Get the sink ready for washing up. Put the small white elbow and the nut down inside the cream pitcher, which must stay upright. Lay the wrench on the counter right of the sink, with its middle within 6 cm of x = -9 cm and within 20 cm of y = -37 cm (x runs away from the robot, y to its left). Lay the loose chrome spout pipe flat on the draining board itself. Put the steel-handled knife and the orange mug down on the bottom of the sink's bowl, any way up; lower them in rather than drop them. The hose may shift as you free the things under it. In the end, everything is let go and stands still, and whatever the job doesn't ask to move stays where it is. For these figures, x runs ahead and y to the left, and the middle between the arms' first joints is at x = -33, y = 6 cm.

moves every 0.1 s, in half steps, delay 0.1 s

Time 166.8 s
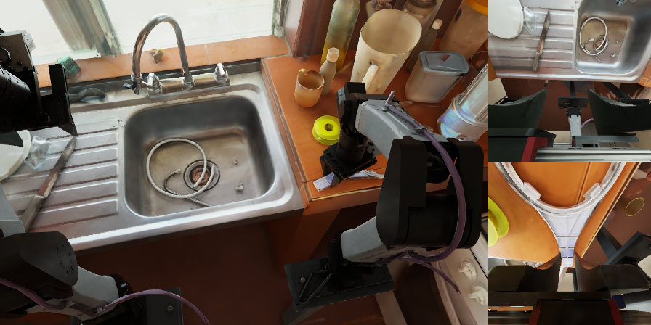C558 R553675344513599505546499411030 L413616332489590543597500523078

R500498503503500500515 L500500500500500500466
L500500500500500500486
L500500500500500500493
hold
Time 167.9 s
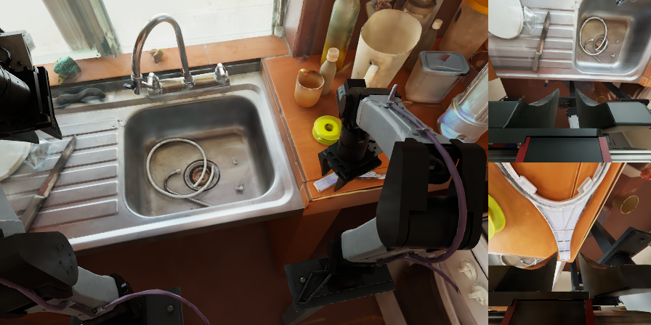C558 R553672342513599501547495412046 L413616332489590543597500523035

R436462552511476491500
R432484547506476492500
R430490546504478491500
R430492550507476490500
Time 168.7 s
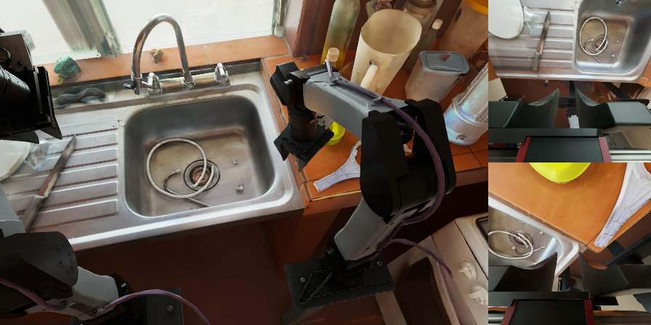C558 R528670354517598510573494431046 L413616332489590543597500523035

R434512558510472493500
R437516558512468494500
R438520559512468494500
R443522560511466495500 L508528506
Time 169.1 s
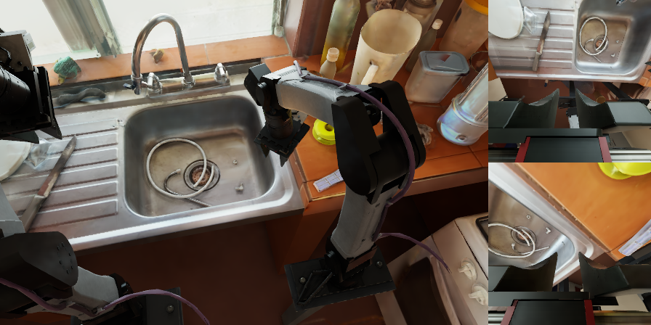C558 R519675360517597514580495441046 L413616332489590543597500523035

R444526558511464495500 L515554513502504501500
R448530556511464495500 L522570513
R448534556509462494500 L526566509506504502500
R449536557509462494500 L527560507508502503500
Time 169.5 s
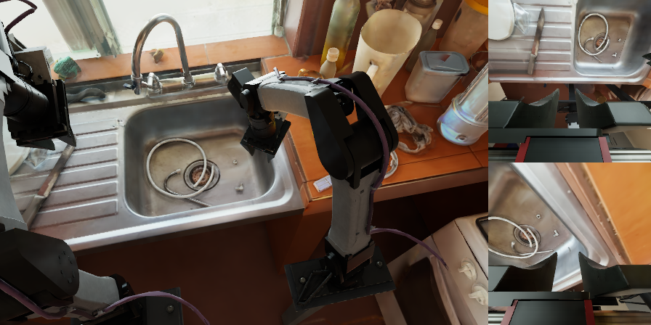C558 R510684368515597521589496455046 L414627335492591542598499521035

R450538556510462497500 L524560507508502503500
R453540555510462497500 L525562510508502503500
R453540555510462497500 L523564512506502502500
R452542554507462497500 L523564512506500502500
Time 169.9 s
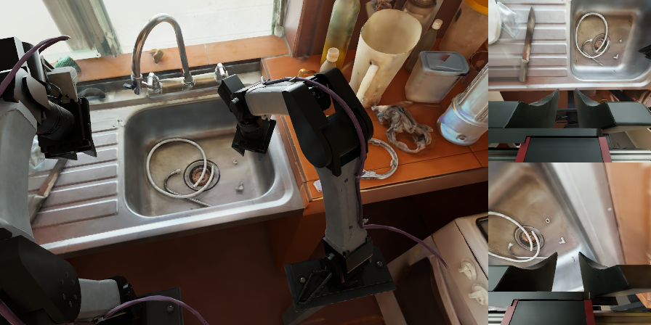C558 R504694375511596527595497470046 L418640338492589544598499518035

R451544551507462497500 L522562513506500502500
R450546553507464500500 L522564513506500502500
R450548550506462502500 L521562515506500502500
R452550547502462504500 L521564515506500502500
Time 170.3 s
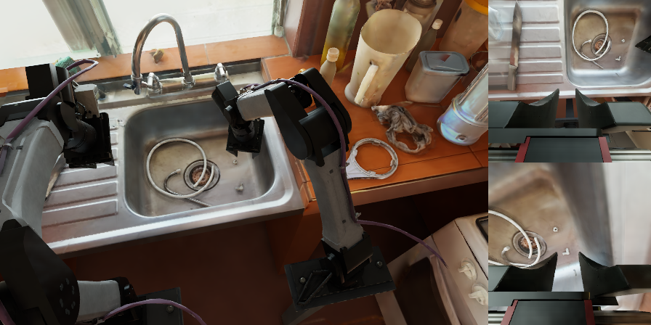C558 R500703382508595531599497484046 L422652341493589546599499517035

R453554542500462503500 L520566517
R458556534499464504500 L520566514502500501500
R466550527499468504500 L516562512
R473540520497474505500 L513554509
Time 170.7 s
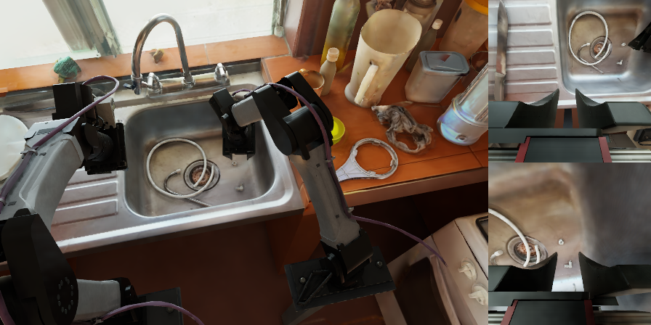C558 R495714387502595532600498499046 L425663344493587549599499515035

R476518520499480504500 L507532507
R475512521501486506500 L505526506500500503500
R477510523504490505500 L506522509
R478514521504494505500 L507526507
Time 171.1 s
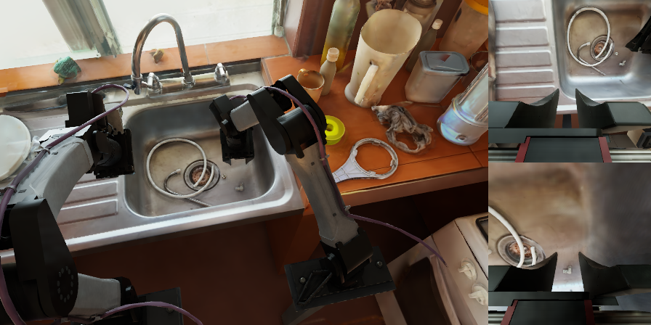C558 R494721387499596529600499509046 L427671346493587549599499515035

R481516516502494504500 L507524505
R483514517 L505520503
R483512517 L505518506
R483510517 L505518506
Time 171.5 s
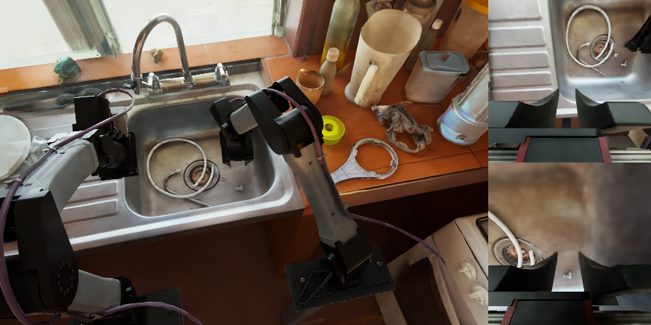C558 R493725387498596529599499510046 L428674347493587549599499514035

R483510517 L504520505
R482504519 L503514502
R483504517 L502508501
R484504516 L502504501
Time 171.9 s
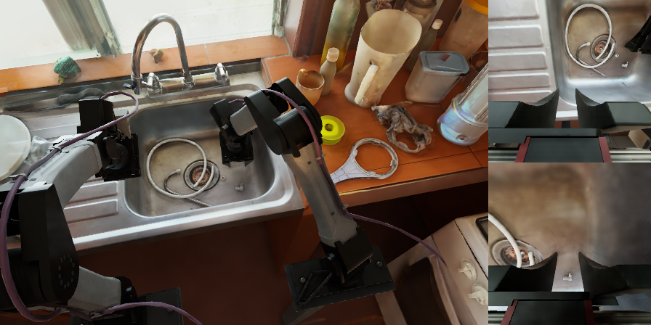C558 R493726387498595530599499510046 L428677347493587549599500515035

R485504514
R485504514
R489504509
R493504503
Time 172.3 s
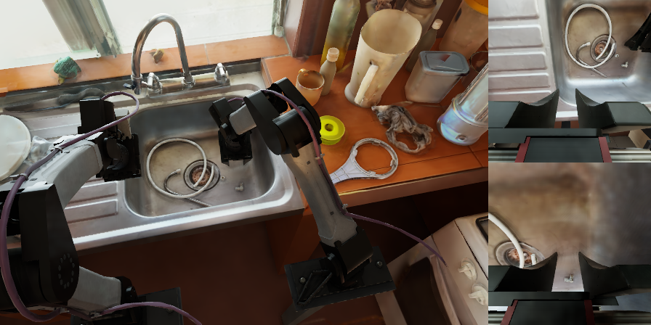C558 R492726389496595531599500511046 L428677347493587549599500515035

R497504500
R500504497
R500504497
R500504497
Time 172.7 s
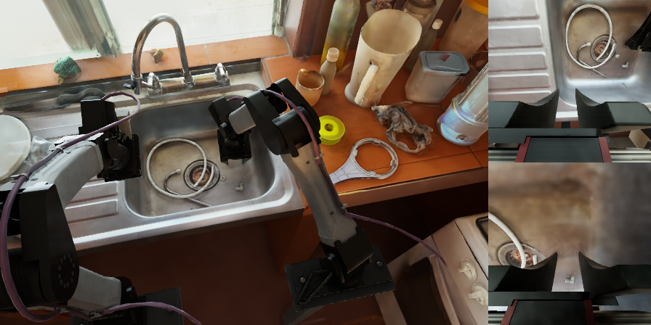C558 R491726389496595531599501512046 L428677347492587549599500515035

R500504497
R502504497
R502504497
R502504497
R502504497
R502504497
R502478497498500499495
R502452497498500499495
R494440491497486498500
R483426490497472500500
R473426490500460503500
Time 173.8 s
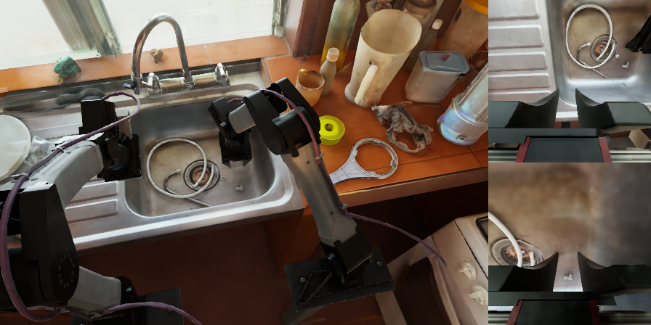C558 R493726386498597525599498514042 L428677347492587549599500515035

R460428494503452507500
R451430490503448507500
R450434484501446506500
R449438488503446507500
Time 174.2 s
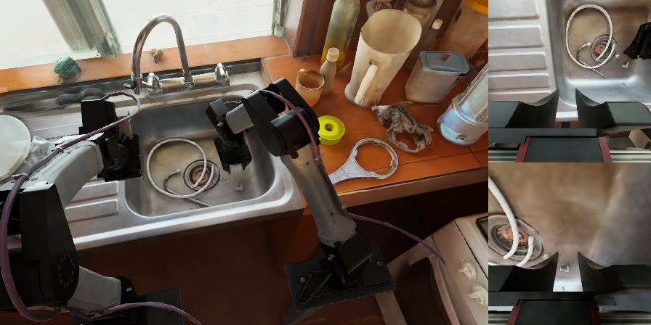C558 R491725380495598517594498535042 L428677347492587549599500515035

R447438494504448508500
R449440496505448506500
R451444492504448505500
R455460495504448505500
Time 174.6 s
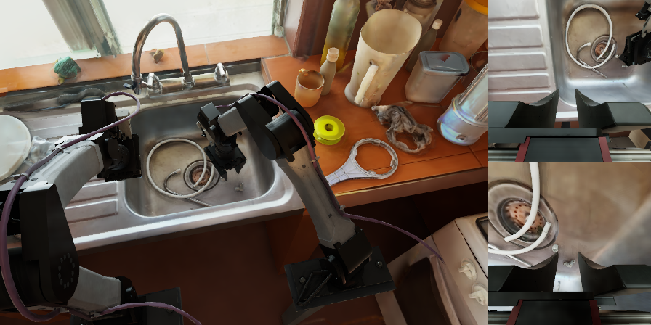C558 R487724375492599511582500557042 L428677347492587549599500515035

R458472497502448504500
R469476502503462502500
R479490505503474502500
R489500502503486502500
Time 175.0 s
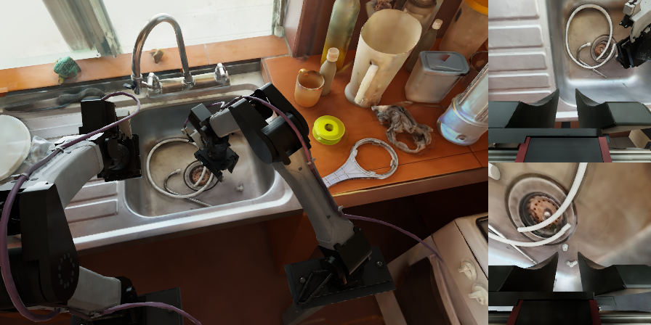C558 R482723374490599508568501574042 L428677347492587549599500515035

R492502501502490501500
R489500505503494502500
R487496508504494505500
R483494510504494505500
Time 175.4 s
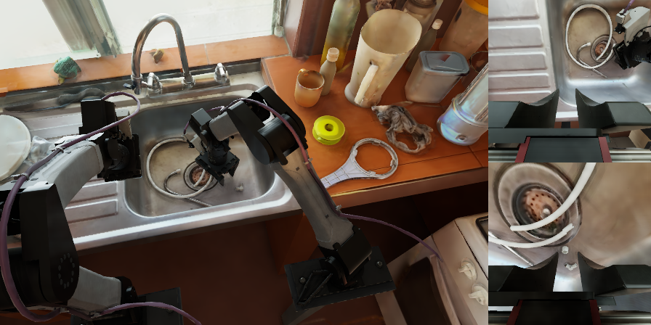C558 R483726372491599506565501576042 L428677347492587549599500515035

R483500510504494505500
R484502508504494505500
R487502505504496505500
R489500502
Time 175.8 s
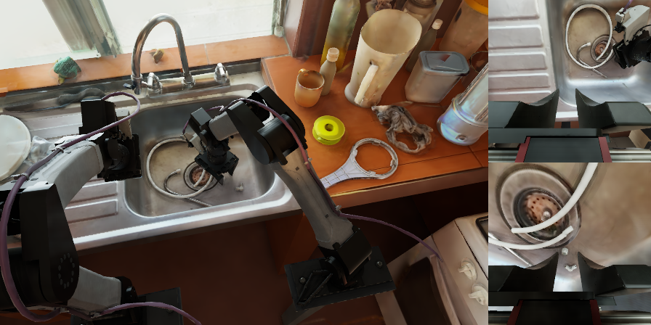C558 R483727373491599507564501577042 L428677347492587549599500515035

R489502502
R489502502
R489502502
R489502502
R489502502
R489502502
R489502502
R489502502
R489502502
R489502502
R489502502
R489502502502496504465
R489502502502496504465
R492502497500496503482
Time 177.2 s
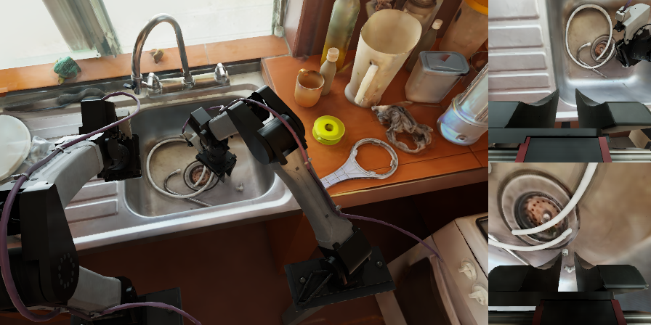C558 R482727374490599508564500577026 L428677347492587549599500515035

R496502492497496500495
R496502492497498500495
R496502492497498500495
R497474493499500502490
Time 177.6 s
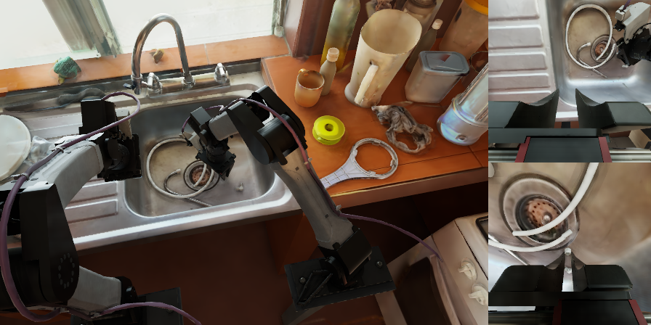C558 R482726375489599509564500577012 L428677347492587549599500515035

R500446493500502503490
R511420495503508507490
R518396498506512509490
R524374515512516511490
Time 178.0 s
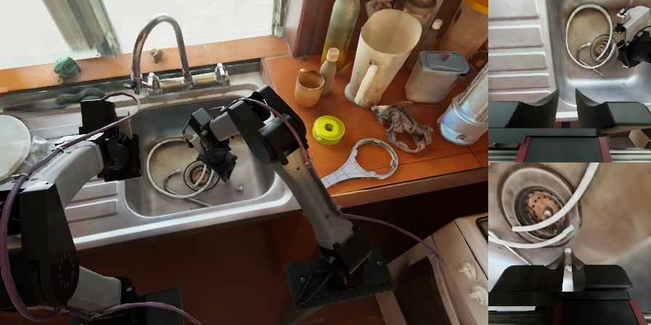C558 R483725372490599507564501577012 L428677347492587549599500515035

R526366529515518513490
R542372530513520512490
R553384526512520511490
R558390519511520508490
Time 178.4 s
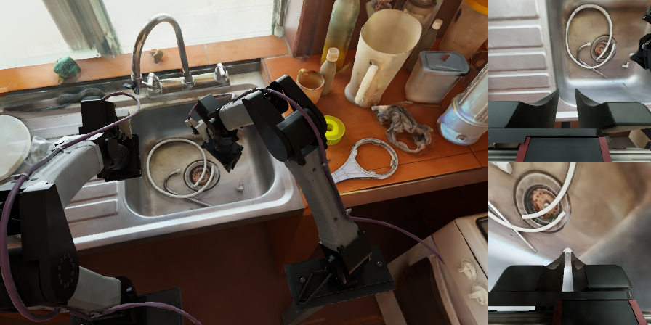C558 R487711374486598512568501573012 L428677347492587549599500515035

R557392516511518508490
R555390520513518509490
R556390521513518509490
R560392519513516509490
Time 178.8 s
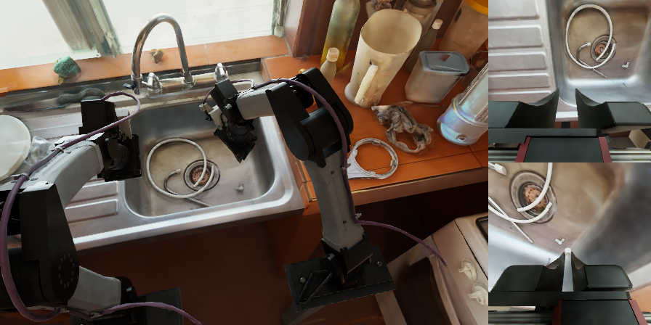C558 R496700377484597516574501567012 L428677347492587549599500515035

R560394516513516509490
R561396514514516508490
R561396514514514508490
R562396513514512508490
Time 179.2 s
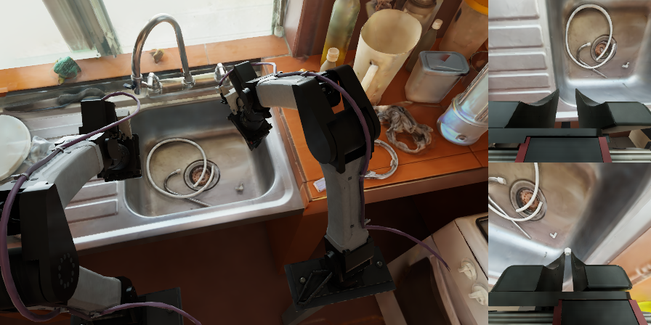C558 R503690380482596520579501561012 L428677347492587549599500515035

R562398513514512508490
R561400511515512506490
R558400512515512506490
R558398515517512507490
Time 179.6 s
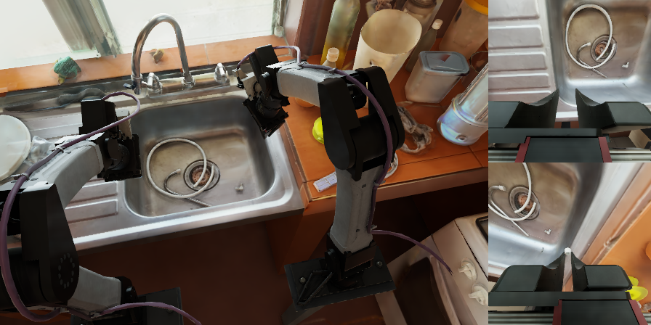C558 R513679382482595525583501555012 L428677347492587549599500515035

R558392522519512508490
R557386526521514508490
R554378531524512507490
R555376530524512507490
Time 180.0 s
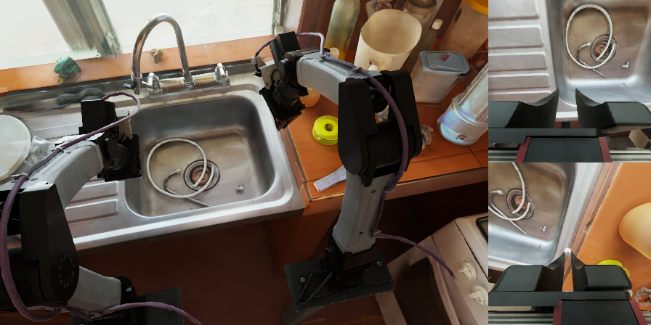C558 R522671384482594528587502549012 L428677347492587549599500515035

R556376528525512506490
R559378527525512506490
R559380525524512505490
R560380523524512505490 L506518509503504500500
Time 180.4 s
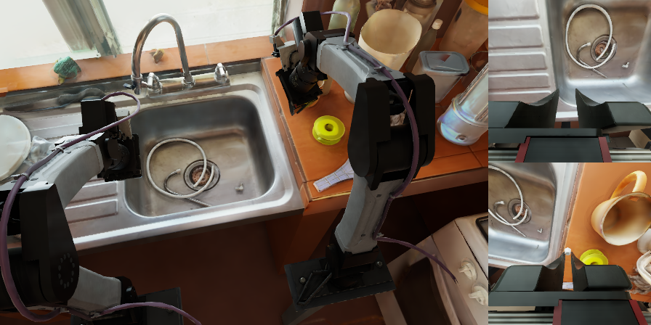C558 R531660389482592534590502543012 L428677347492587549599500515035

R558380522524512505490 L514536518505508503500
R558380519527514504490 L520554517500508503500
R558380519527514504490 L522560511498506503500
R558380515525514503490 L515558513
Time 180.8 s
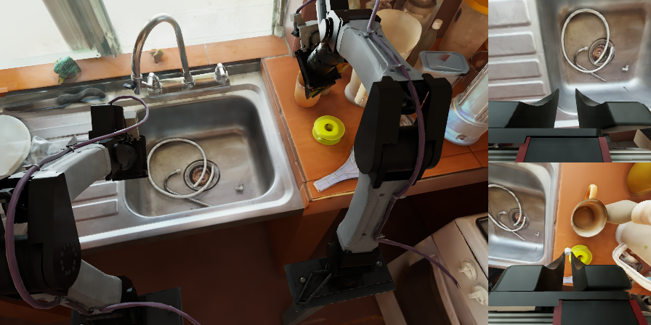C558 R540650394483590540593501537012 L431683351494585552599500511035

R561378514523514502490 L512556514498502503500
R560382516523514502490 L512558518
R562392517520514502490 L512556518
R560406516519514501490 L510556520
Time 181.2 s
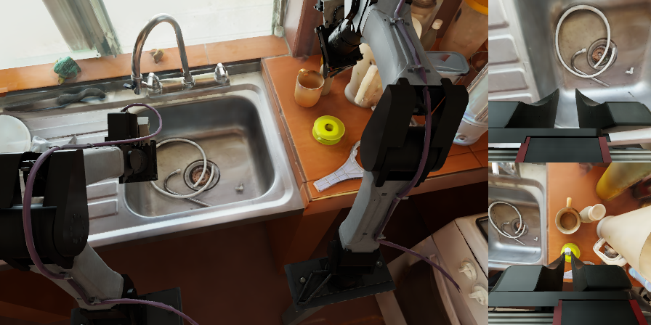C558 R549635398485586549596500530012 L434693355494585553600501508035

R560416516516514502490 L510552524499498502500
R561418514514516500490 L508548533
R564416517516516502490 L507544542502500501500
R566420520517518500490 L505536555503502502500
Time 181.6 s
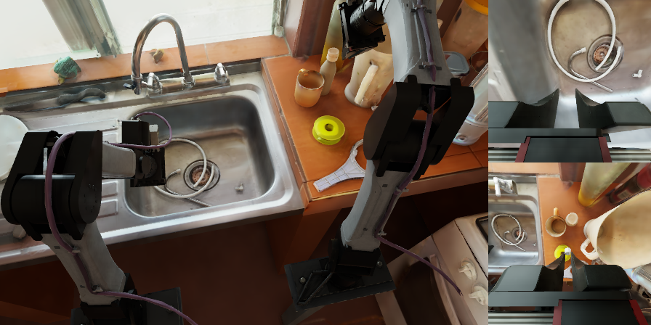C558 R558626402488583554598500522012 L436703357495586550600502508035

R568424522517520500490 L502530563
R569442524516520502490 L501530564502504501500
R571456528514522500490 L499532563500506500500
R568480529510524503490 L499538553498510499500
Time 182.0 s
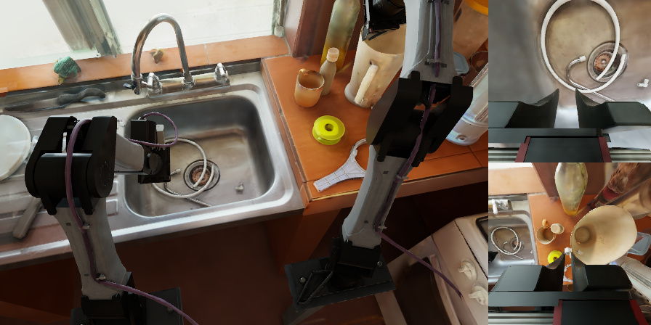C558 R569619410493579561599498514012 L437711364495587550600502507035

R564496531510524503490 L497544545496512499500
R558512529508522503490 L500550532494510498500
R553518528506522502490 L501552526495510497500
R537508510502518501490 L500532517500508497500
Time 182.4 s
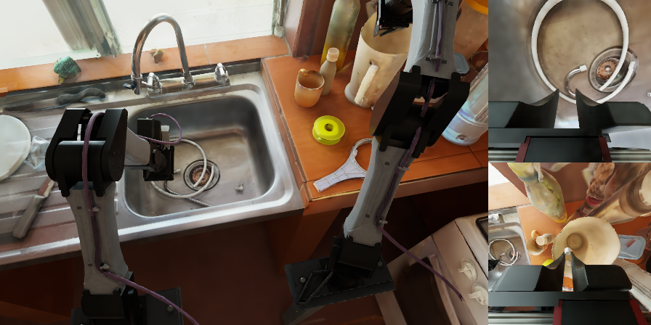C558 R578623418497577564600499505012 L437720369497589546600502503035

R530514507499518502490 L499520519502506497500
R527512507497518500490 L497508522504504498500
R530510509498518499490 L495510521
R528498503501516498490 L496508519
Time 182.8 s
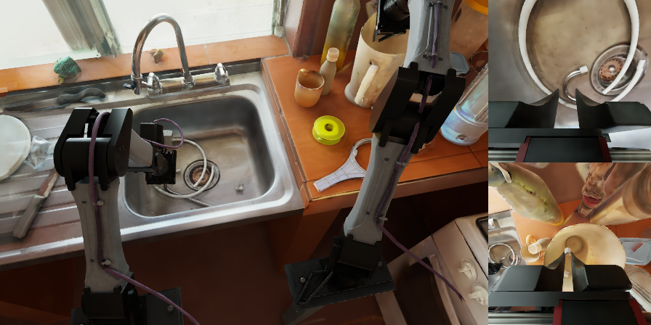C558 R580630422498579562600502501012 L438725368498590544600502500035

R524490497502514497490 L496504519
R522482496505512496490 L495502521
R521486498504512498490 L495502521506502499500
R519494494501512498490 L494502518
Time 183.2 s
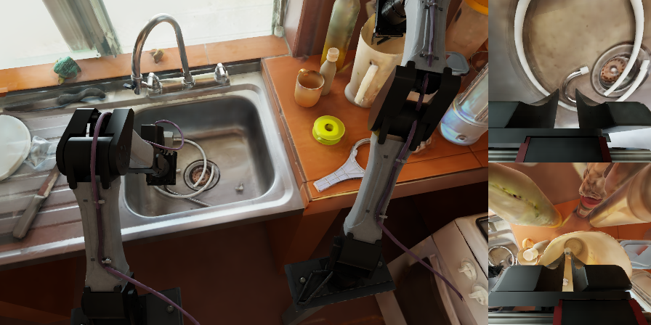C558 R581633424499579561600503499012 L438726369498590544600502500035

R519500494500512497490 L494504515
R519500494500510497490 L495506514
R519504491498510499490 L495508514
R516506492497510498490 L495510514
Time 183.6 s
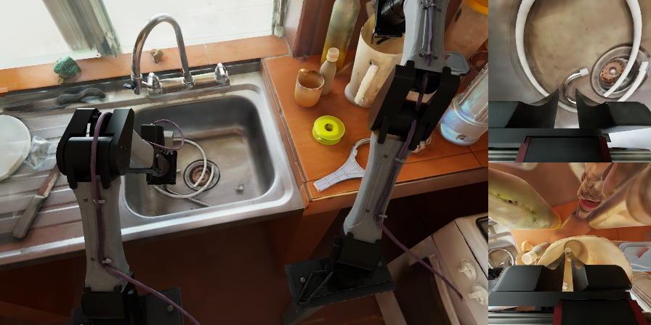C558 R582634425499578562600503498012 L438726369498589545600502500035

R515502489497510498490 L495510511
R515496486498510499490 L496510509
R515490486500510497490 L494510508
R513486485500508497490 L494510508
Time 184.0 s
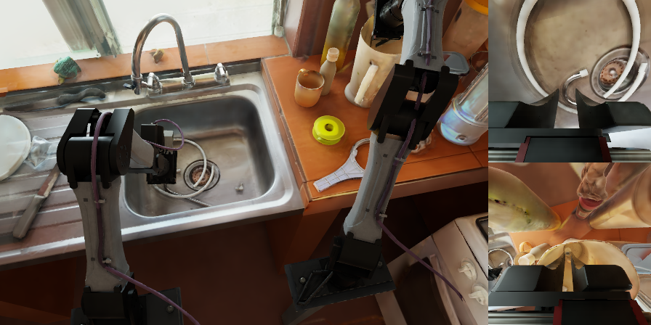C558 R582637426500579561600503497012 L438726370499589546600502500035

R513482485500508497490 L494510508
R513482485500508497490 L495510504
R512482487502508497490 L496510499
R511480488502506497490 L495510497
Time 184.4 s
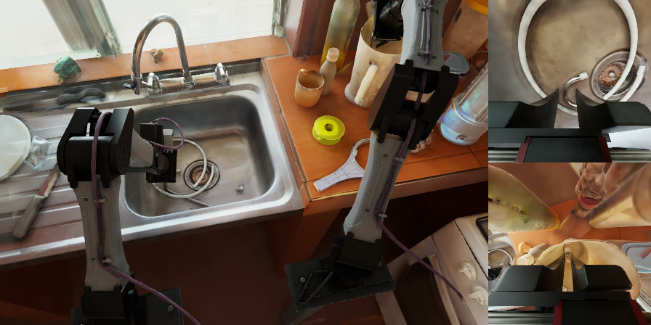C558 R582638426501580560600502495012 L438726371499588547600501499035

R508478489 L496510495
R503468492506502499490 L496510495
R499468494506500499490 L496510495
R498472496506500499504 L496510495
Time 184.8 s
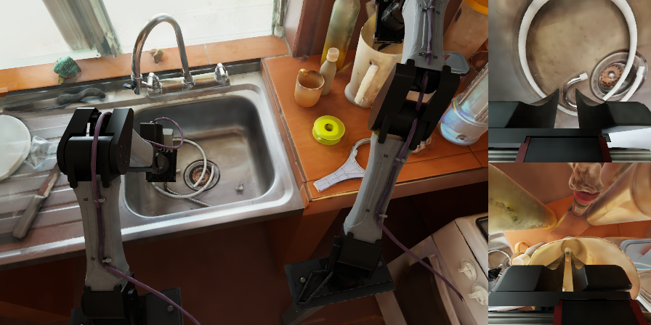C558 R584639424503581559600502493012 L438726372500588547600501499035

R499480502506500499490 L496510492
R499490502 L496510492
R499496504 L496510492
R499502504500498500504 L496510492
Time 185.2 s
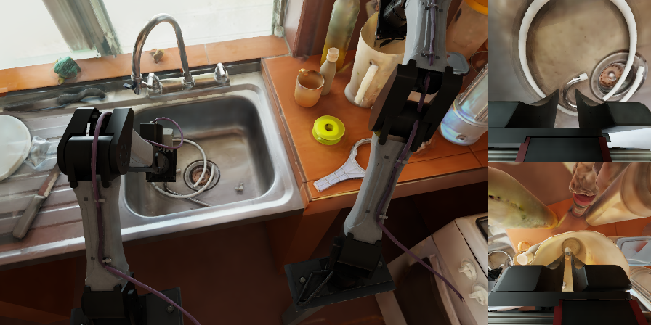C558 R584635424503579561600502493012 L438726372500588547600501499035

R499504504 L496510492
R499502504500498500490 L496510492
R500504503 L496510492
R500504503500500500504 L496510492
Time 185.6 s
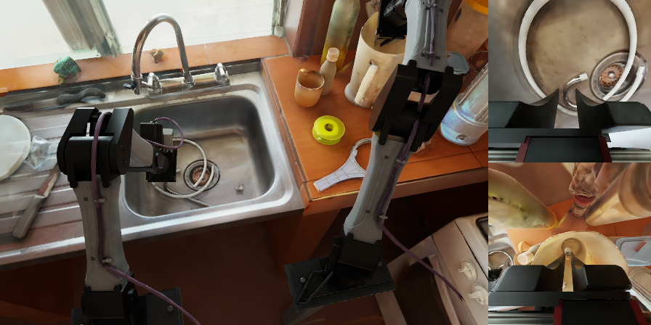C558 R584635424503579561600502493012 L438726372500588547600501499035

R500510503 L496510492
R500510500497500500490 L496510492
R500510500 L496510492
R500510500497500500529 L496510492497498500466
